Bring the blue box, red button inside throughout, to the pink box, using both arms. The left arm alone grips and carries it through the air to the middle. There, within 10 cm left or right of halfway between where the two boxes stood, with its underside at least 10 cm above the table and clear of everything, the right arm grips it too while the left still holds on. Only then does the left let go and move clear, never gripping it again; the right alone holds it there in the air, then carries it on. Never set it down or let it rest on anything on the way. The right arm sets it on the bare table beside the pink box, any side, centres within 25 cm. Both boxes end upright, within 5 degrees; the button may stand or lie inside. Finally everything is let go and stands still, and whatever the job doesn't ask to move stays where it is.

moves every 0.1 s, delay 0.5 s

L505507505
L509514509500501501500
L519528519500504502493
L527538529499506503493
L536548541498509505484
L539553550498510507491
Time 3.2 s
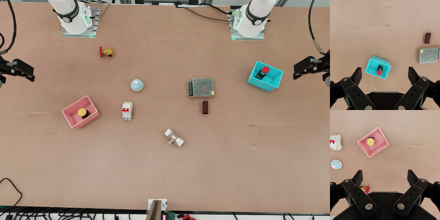C571 R380639321497600505400498492088e365569435 L615637324504600507400503508089e623568437

L540556557497512508481
L539557559497513509490
L537557558496514509479
L535557556496514509489
L532558553496513509480
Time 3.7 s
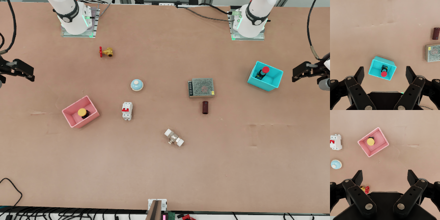C571 R380639321497600505400498492088e365569435 L623650328503600509401502513077e625567441

L530559550496513509491
L525562546496512508485
L522564541496511507493
L513559532497507506492
L507555523498505504500
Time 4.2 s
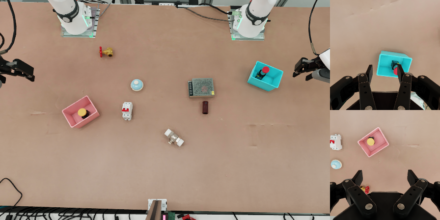C571 R380639321497600505400498492088e365569435 L640674346495600508405493529051e627565451

L502542512499503503500
L499532505
L499518500
L499508498
L498502498
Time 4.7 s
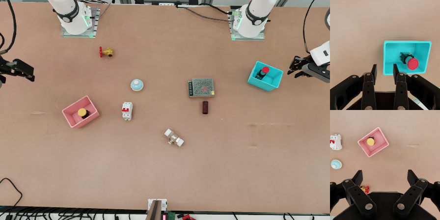C571 R380639321497600505400498492088e365569435 L650698362488599507410486542034e630565452

L498499498
L498498497
L498499498
hold
hold
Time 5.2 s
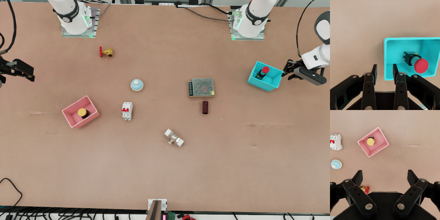C571 R380639321497600505400498492088e365569435 L650708365487599508411485543034e631566446

hold
hold
L499506502
L497513502
L496523503
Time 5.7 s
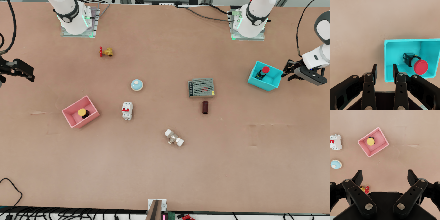C571 R380639321497600505400498492088e365569435 L650708364486599507411485544034e631566446

L495531504
L495534503
L494533502
L495527500
L495522499
L496514499
L497509498
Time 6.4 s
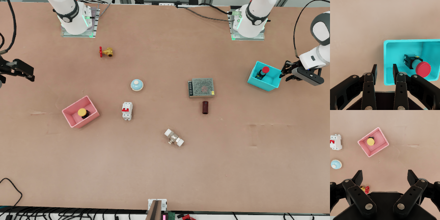C571 R380639321497600505400498492088e365569435 L649713365486599505411485544034e631566444

L497505498
L497503498
L497503498
L497503498
L497503498
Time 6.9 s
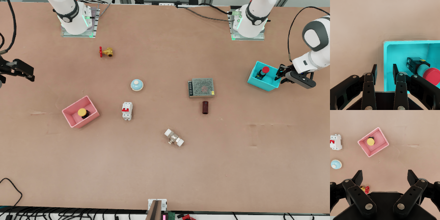C571 R380639321497600505400498492088e365569435 L649720366486599506411485543034e631568437

L498503498
L499503498
L500502498
L501500498
L501499498
hold
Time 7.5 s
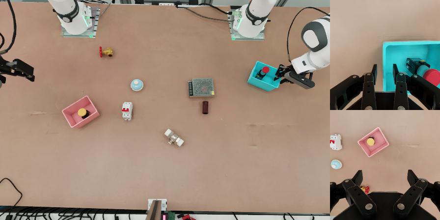C571 R380639321497600505400498492088e365569435 L648721366486599506411485544034e631568436

hold
hold
hold
hold
hold
